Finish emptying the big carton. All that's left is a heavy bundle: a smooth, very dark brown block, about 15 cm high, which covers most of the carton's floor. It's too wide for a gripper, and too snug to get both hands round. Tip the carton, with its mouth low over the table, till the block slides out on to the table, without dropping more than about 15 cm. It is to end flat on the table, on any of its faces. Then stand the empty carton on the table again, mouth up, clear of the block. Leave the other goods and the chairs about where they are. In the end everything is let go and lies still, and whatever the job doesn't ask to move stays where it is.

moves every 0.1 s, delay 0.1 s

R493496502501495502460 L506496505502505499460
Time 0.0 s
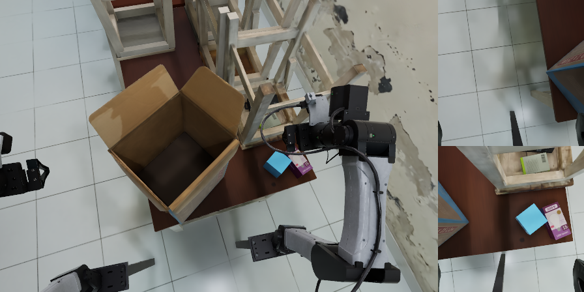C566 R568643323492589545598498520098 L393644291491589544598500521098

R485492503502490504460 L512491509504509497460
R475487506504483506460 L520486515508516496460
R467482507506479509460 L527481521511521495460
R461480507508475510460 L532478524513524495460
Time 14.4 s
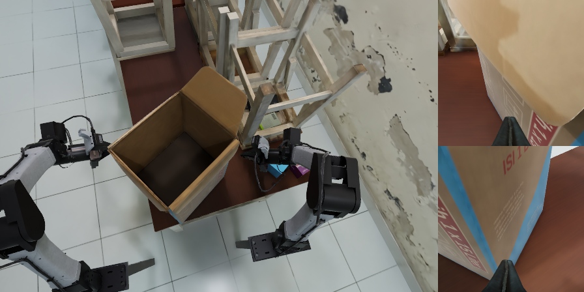C566 R536709331411543516522508597000 L427695329586536536538500408000

R484526512508490503500 L486543475499496498500
R487515512509492503500 L492531481
R487514512508492504500 L496530477500498498500
R487517512508491504500 L499532473500498498500
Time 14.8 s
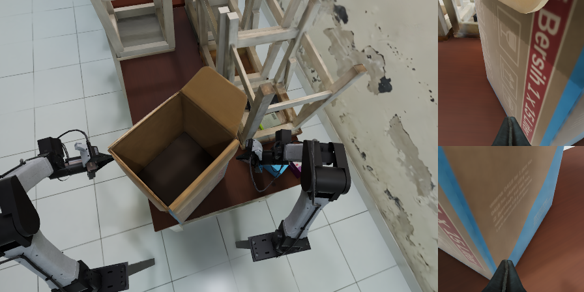C566 R534717332411544511516507599000 L422704324584536540542501409000

R484525512506490504500 L498538465499497497500
R486519507505491504500 L499530472499497497500
R486519506505491504500 L505530474499499497500
R486520507505491504500 L511531473
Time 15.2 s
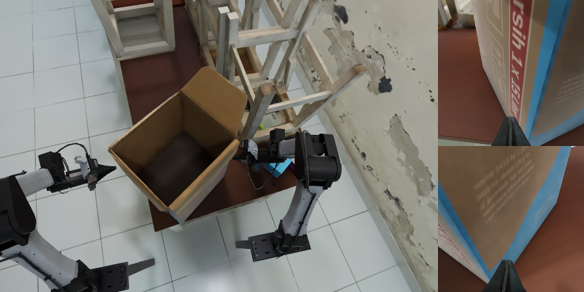C566 R531724334410543506509505599000 L420713316583535543546500411000

R484527507504490504500 L515538468499502498500
R486521501502492504500 L512531472498502498500
R487521498501492505500 L513531477499503498500
R488522497500493505500 L516533480500505499500
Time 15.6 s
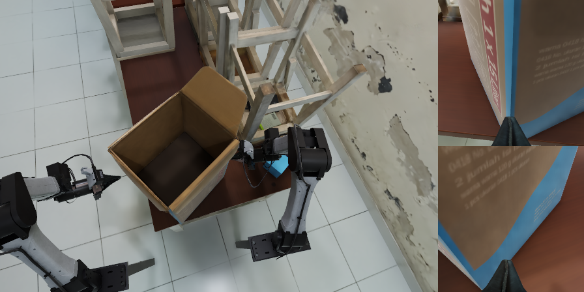C566 R529732336410543502503503600000 L422722310584535541544500410000

R487529498500492505500 L521541476499506498500
R488522494499493504500 L520533477498505497500
R487523493499493504500 L520533480498506498500
R487523494499492505500 L521534485499507498500
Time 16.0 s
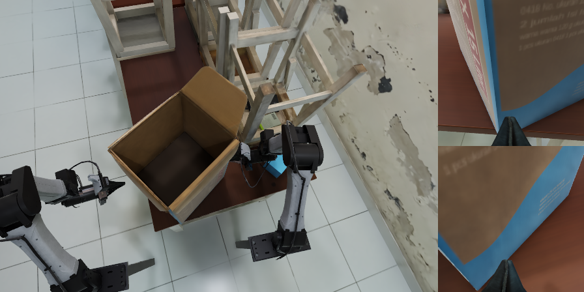C566 R527739336410543497498502600000 L424733306585535539541500409000

R487528495498492505500 L522539487499508498500
R489523491497493505500 L518530490499506498500
R490519488497494505500 L514524492500505498500
R490516490497495505500 L511519494500504498500
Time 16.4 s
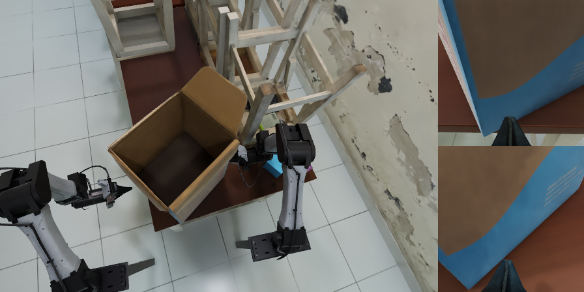C566 R525747337410542493493502600000 L428743305588535534536499407000

R490517491498495505500 L512521494499504498500
R490516490497495505500 L513519491498504498500
R491513489497495504500 L513515490497504497500
R492509491497496504500 L512510490497503497500
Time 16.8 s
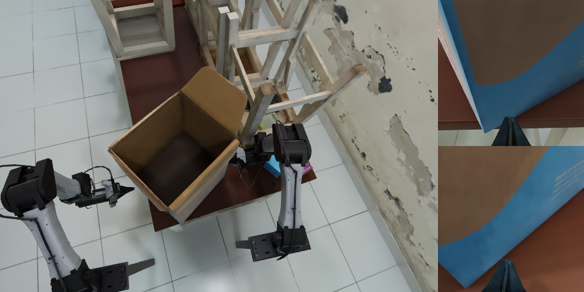C566 R525751336410542490490502599000 L429749306588535532534501406000

R492508491497497504500 L511509490497503497500
R492509491497497504500 L512509488496503497500
R492510491497497504500 L512511489496503497500
R492511491497497504500 L513511488495503497500
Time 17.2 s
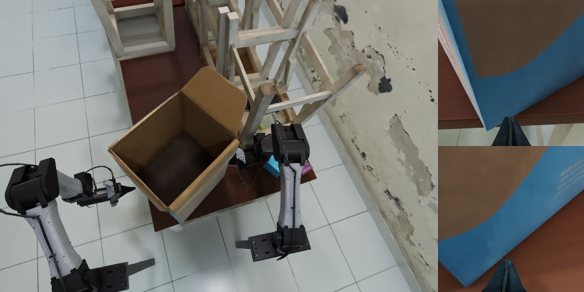C566 R524752336410542489489502599000 L429751307588535532533503406000

R492509491497497504500 L513509488495503497500
R492507492497497504500 L512506488495502497500
R492505492497497504500 L511504488495502497500
R492504492497498504500 L510503487495502497500
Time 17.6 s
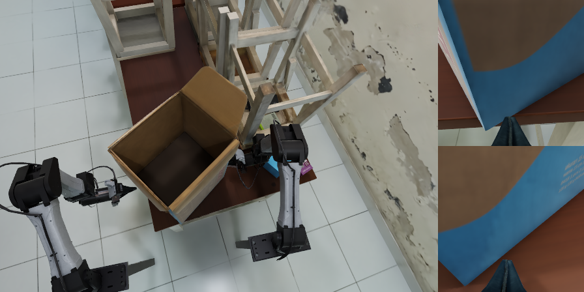C566 R524754336410542488488502599000 L429753307589535531532503405000

R492504492498498504500 L510503487495502497500
R492504492498498504500 L511503486494502496500
R494503494498498504500 L510503487494501496500
R496501497499499503500 L508501489494501497500
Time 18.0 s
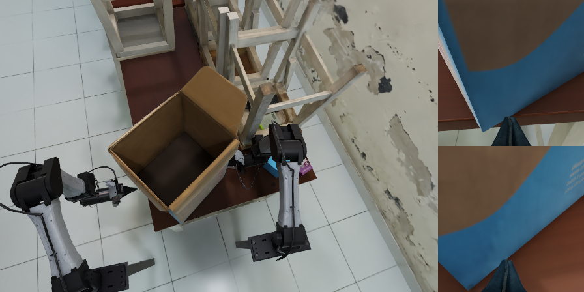C566 R523755334409539487487503599000 L431754306589534529530502405000

R497499498 L505499492496500498500
R498498499 L503499494497500498500
L501499496
hold
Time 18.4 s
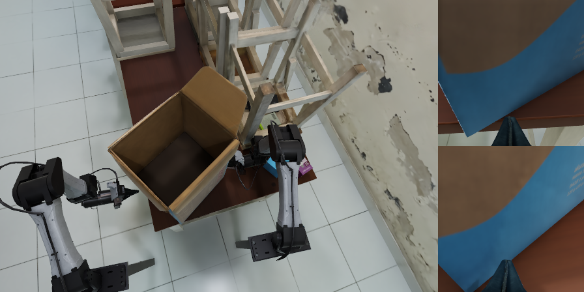C566 R523755334408537486487503599000 L432754304590533528530498405000

hold
hold
hold
hold
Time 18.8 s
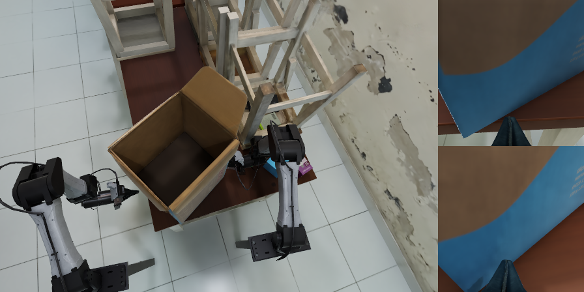C566 R522755334408537486486504599000 L432754303590533527530497405000

hold
hold
R496499500501498500500 L507500507501503501500
R491497500502496500500 L515500513501506501500
R488497492500495500500 L516497518503507500500
